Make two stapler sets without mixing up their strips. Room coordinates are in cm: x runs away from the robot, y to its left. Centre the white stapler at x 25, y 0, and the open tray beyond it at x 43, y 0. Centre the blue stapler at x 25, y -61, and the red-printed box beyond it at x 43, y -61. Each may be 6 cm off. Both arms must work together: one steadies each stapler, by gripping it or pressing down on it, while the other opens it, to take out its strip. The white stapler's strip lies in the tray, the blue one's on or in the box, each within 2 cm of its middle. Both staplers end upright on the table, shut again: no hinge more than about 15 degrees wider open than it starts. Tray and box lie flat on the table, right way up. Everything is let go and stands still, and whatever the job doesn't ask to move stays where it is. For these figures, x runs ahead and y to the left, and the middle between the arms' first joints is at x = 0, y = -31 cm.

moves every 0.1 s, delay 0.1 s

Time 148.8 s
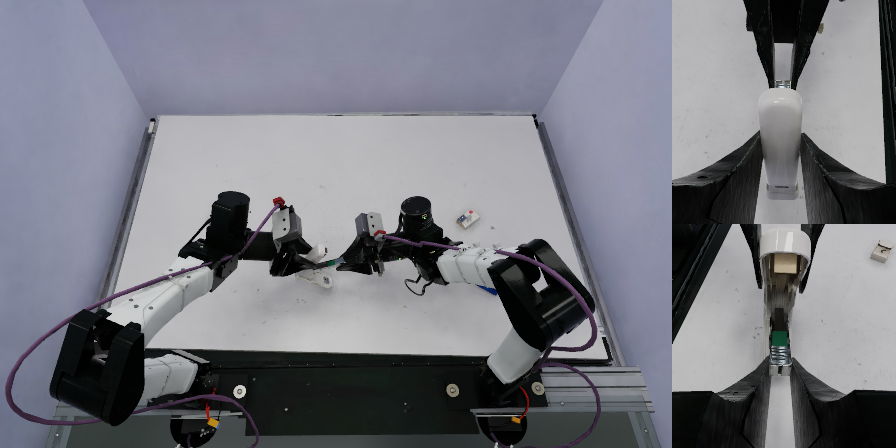C560 R497708344402516490490498599017 L486698343595529511512496401028

R504516496496501498500 L502496499
R504516496495501497500 L502496499
R504516496495501497500 L502496499
R504515495495500497500 L502496499
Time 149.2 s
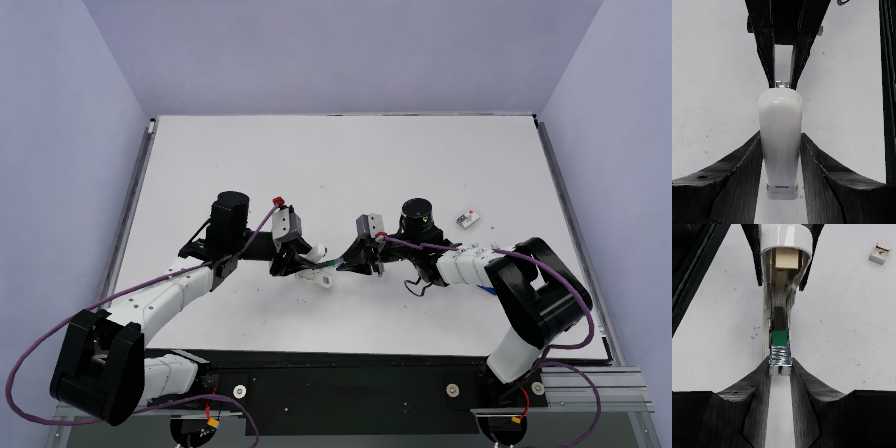C560 R497708344402516490490497599017 L486698343595529511512496401028

R504515496495500497500 L502496499
R504515496495500497500 L502496499
R503515495495500497500 L502496499
R503515495495500497500 L502496499
R503515495495500497500 L502496499
R504515496495500497500 L502496499
R504516496495501497500 L502496499
R504515496495501497500 L502497499
R503514495495501497500 L501497499
R503513496495501497500 L501498499
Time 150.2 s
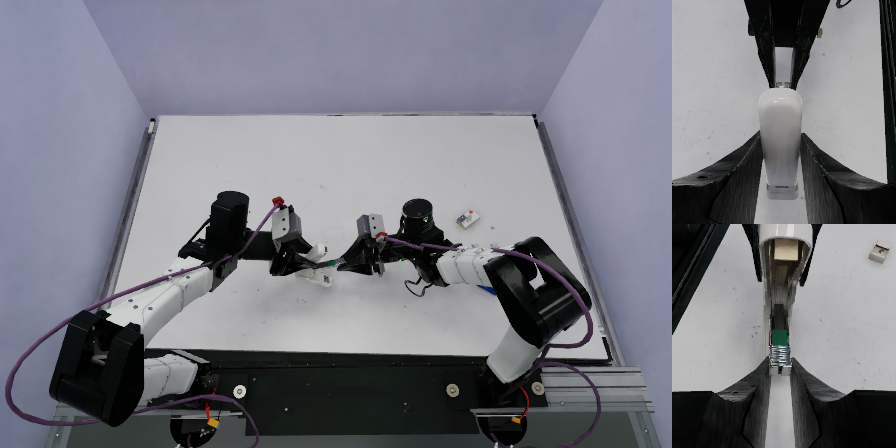C560 R497708344402515491490497599016 L487697343595529511512497401028

R503513496496501497500
R503513497496501497500
R503513497496501497500
R503513497496501497500
R503512497496501497500
R503512497496501497500
R503512497496501497500
R503512497496501497500
R503512497496501497500
R503512497496501497500
R502510498496501497500
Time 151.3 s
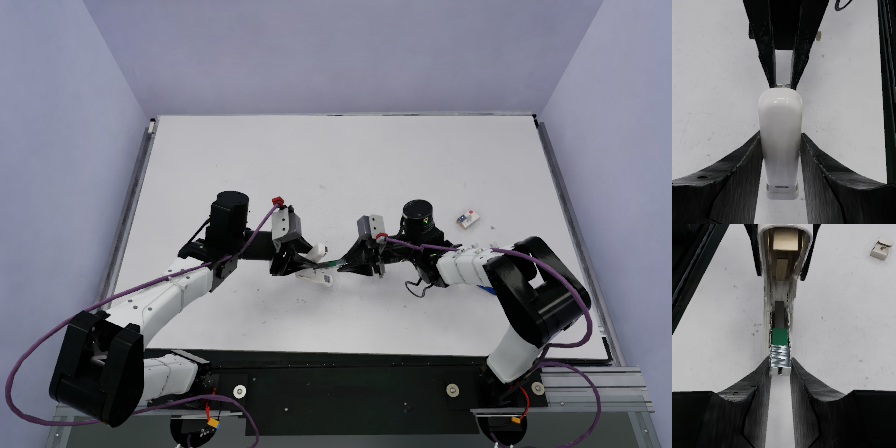C560 R498710344402516491490499600016 L487697343595528510511498401028

R502506499497500498500
R501503499 L499502501
R501502499 L499503501
R500502499 L499503501
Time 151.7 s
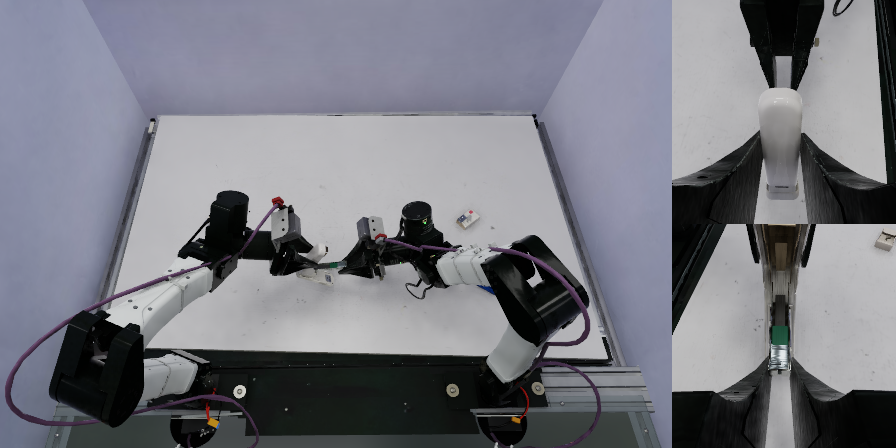C560 R498711344402517491491501600016 L487696343596527510510498401028

L499503501
L499503501
L499503501
L499503501
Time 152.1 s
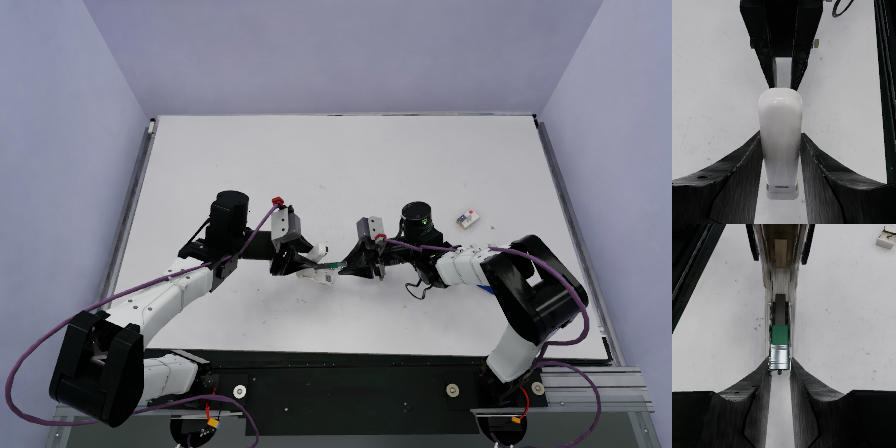C560 R498712344402517491491501600016 L487696343596527509510498401028

L499503501
L499503501
L499503501
L498503501
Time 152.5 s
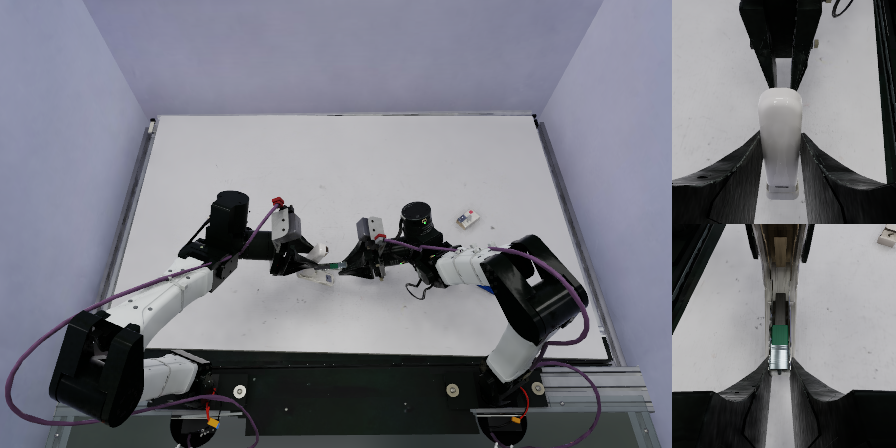C560 R498712344402518491491502600016 L487696343596527509510499401028

L498503501
R500498500500500500527 L498503501
R500498500500500500527 L498503502
R499497500501500501521 L498503502
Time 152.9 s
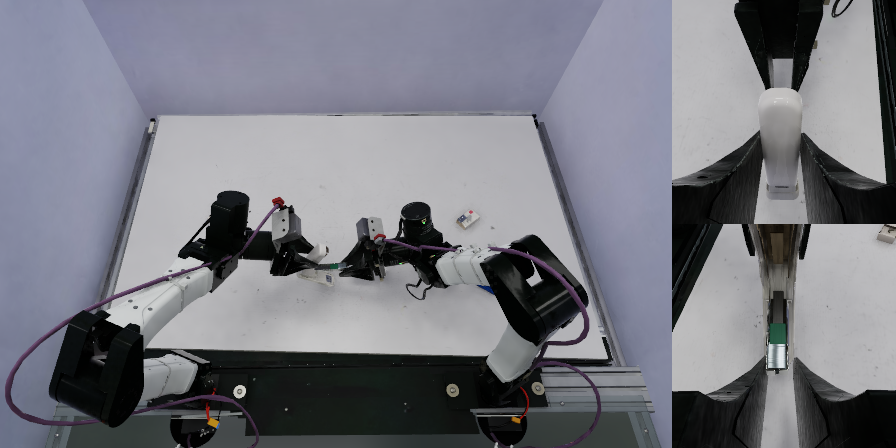C560 R498713344402519491492503600032 L487696342596527509510498400028

R499495500 L498503502
R499494500 L498502503
R499494500502499502500 L498502503
R499494499502499502500 L498502503
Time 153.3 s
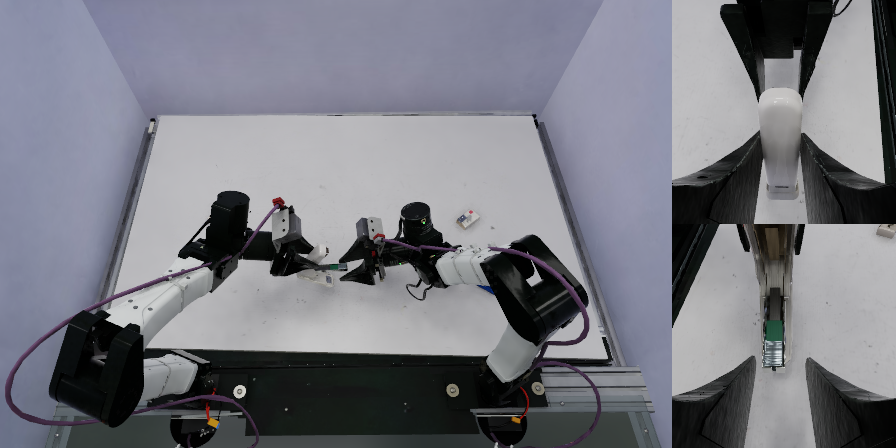C560 R498713344402520492493503600043 L487696342596527509510498400028

R506493500502498502500 L498502503
R513491500502498502500 L498502503
R523489500502498502500 L498502503
R530485498502497503500 L498502503
R528482494503495504500 L498502503
R524485489502494504500 L499501503
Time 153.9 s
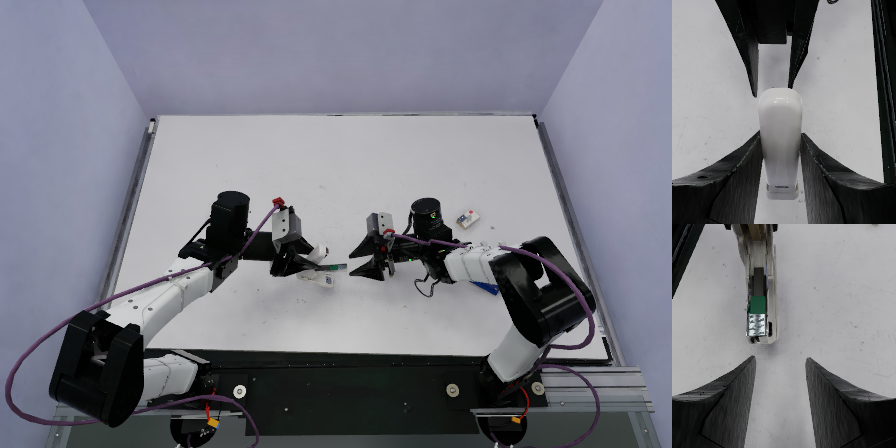C560 R505713348402521496497503600043 L487696342596527508510497400028

R518485486501493503500 L491495503501498502490
R514483485500493503500 L483488504502498502490
R515475487500493503500 L477484520507495508490
R517466490501493504500 L475481536513492513490
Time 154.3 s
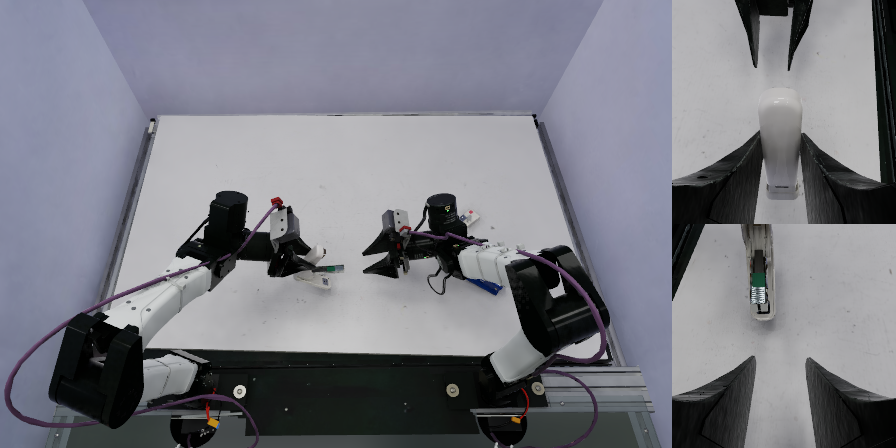C560 R512711347402522496497503600043 L485696343595529510512496401028

R516465493502494504500 L476486545516492520490
R513467492502494505500 L473499549515491526490
R507477488501494504500 L467512548511491531490
R502484487500494504500 L462517546510491534490
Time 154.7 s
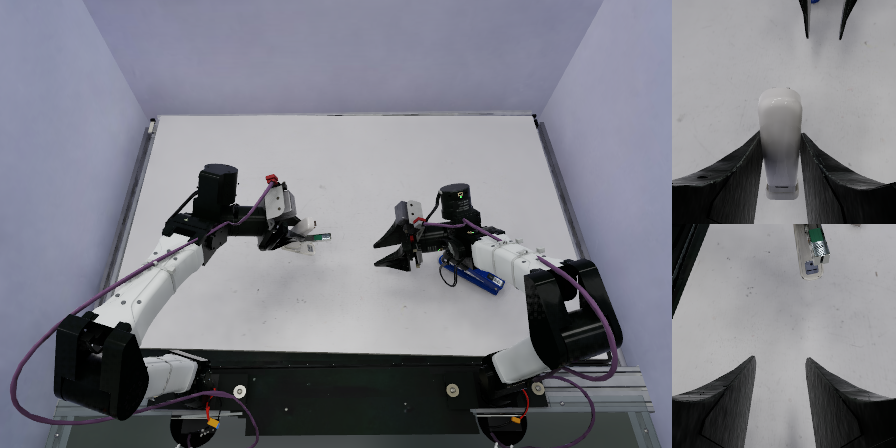C560 R518705349403522497497502600043 L480688355589540522517515403028

R499490489501494505500 L457517541509493535490
R497493492502494505500 L454516537508496536490
R497492494502495506500 L452517533506499537490
R497493494502495506500 L450518530504501538490
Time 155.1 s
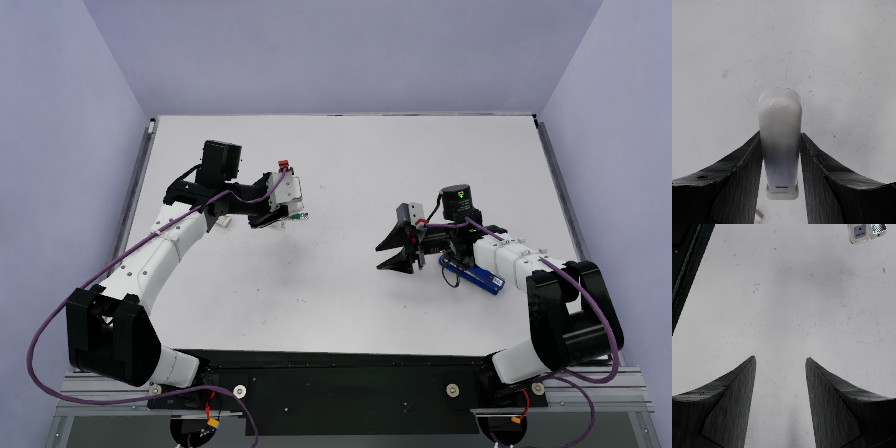C560 R518705347403523495496503600043 L470689368573561531516529406028

R497494494501495505500 L450520524501504538490
R497494493501495505500 L449521520499505538490
R497494493500495505500 L448521515496508538490
R497493493500496505500 L448520512495509538490
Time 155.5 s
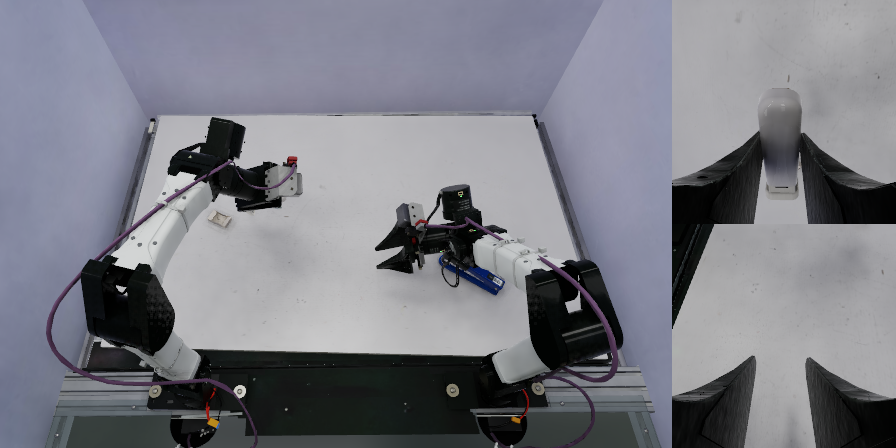C560 R518706348403523495495502600043 L459693377551580531503535406028

R498493493500496505500 L448520509492511537490
R498493493500496505500 L449519506490513536490
R498493493500496505500 L449518504488514534490
R497493492500496505500 L450517501486515534490
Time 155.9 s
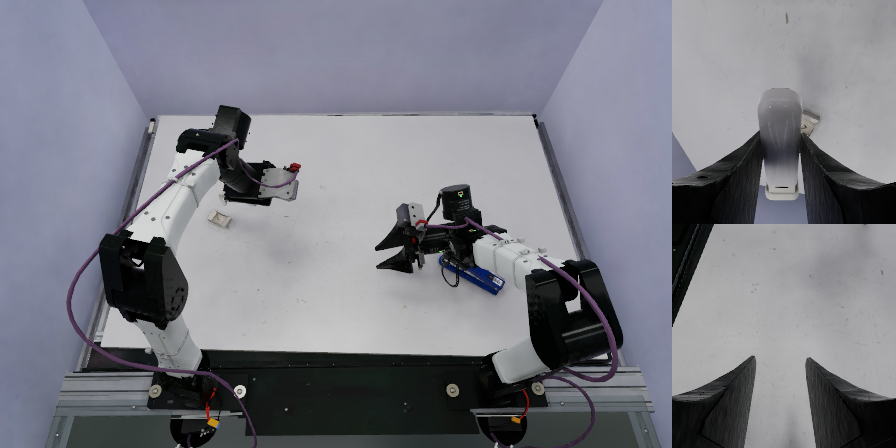C560 R518706348403522495495501600043 L448697382527593523483528405028

R497493492500496505500 L451516498484517532490
R497493492500496505500 L452514496483518532490
R498493492499496505500 L460513494485515526490
R498494491499496505500 L467512492487511520490
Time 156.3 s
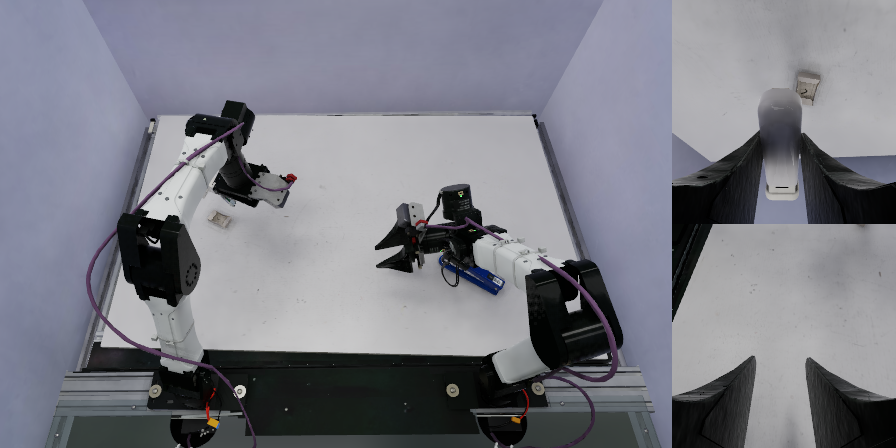C560 R518705348403522495495500600043 L439701385506599510464512407028

R498494491499496505500 L476508491490507514490
R498494491499496505500 L482504493493504510490
R498494491499496505500 L485502494495503508490
R498494491498496505500 L487501495496502507490
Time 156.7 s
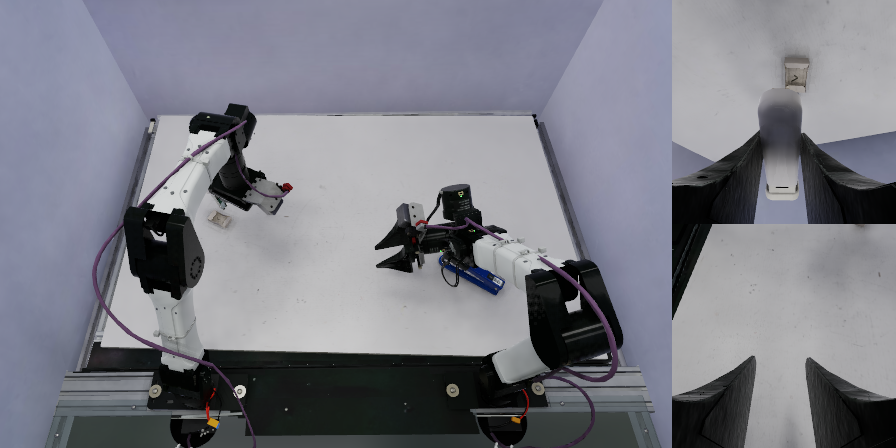C560 R518705348403522495495500600043 L435703384497600504457503410028

R498494491498496505500 L488502495496501506490
R498494491498496505500 L488502495496500506490
R498494491498495505500 L488502494496500506490
R498494491498495504500 L488502494496500506490
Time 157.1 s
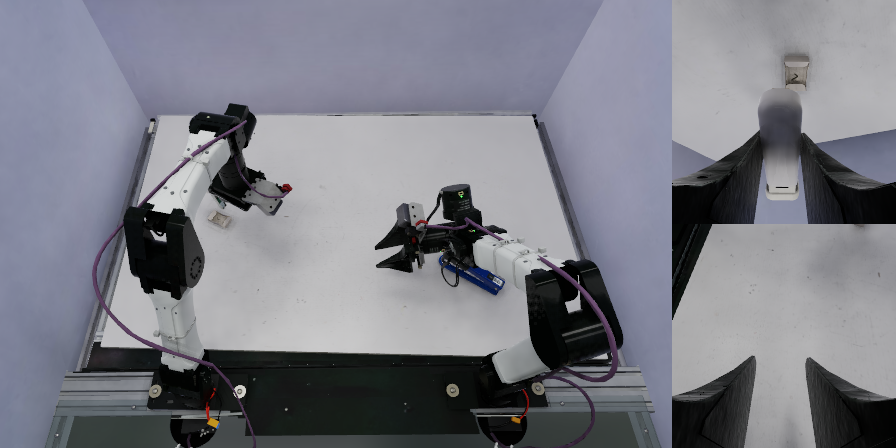C560 R518705348403522495495500600043 L435703384497600504456503410028

R498494491498495504500 L488502494496500506490
R498493491499496504500 L488502494496500506490
R498492493500496505500 L488502494496500506490
R497491494500496505500 L489502495496500505490
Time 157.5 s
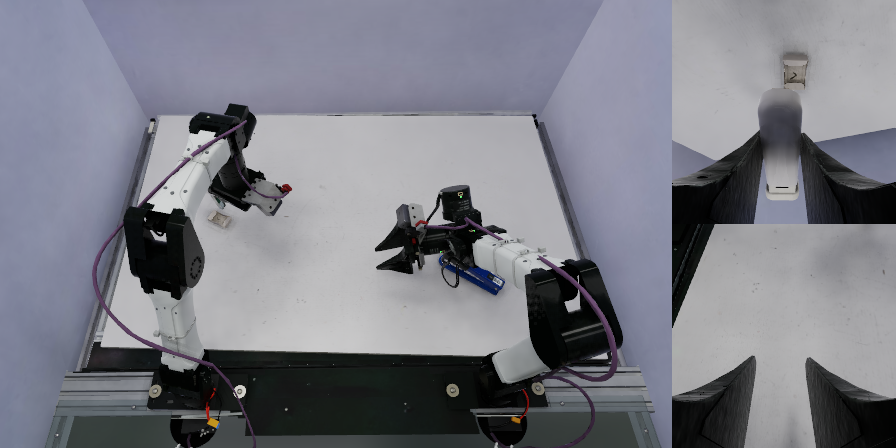C560 R518706347403522495495502600043 L434703384495600504456502410028

R498491494500496505500 L492502497497500504490
R497491493500496505500 L495502498
R498491494500496505500
R497491493500496505500
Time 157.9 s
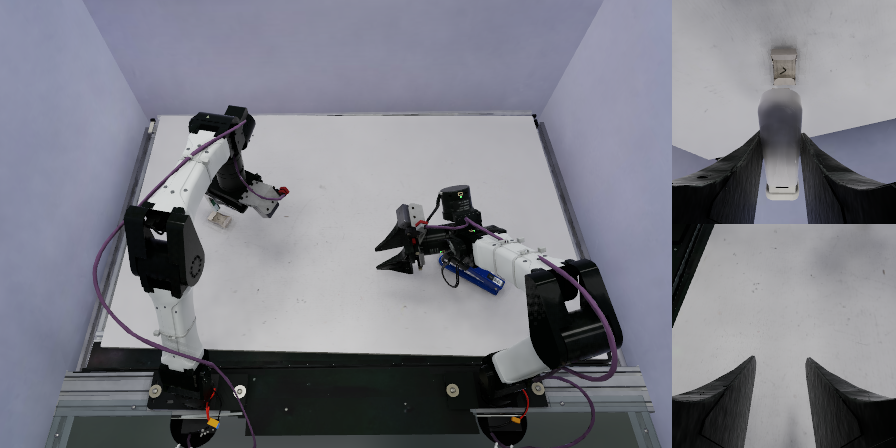C560 R518706347403522495495502600043 L432704383492600501457498410028

R498491494500496505500
R497491493500496505500
R498491494500496505500 L501506500502500505490
R497491493500496505500 L502513500503499511490
R497491494500496505500 L503520500505498516490
R497491493500496505500 L506522500508496519490
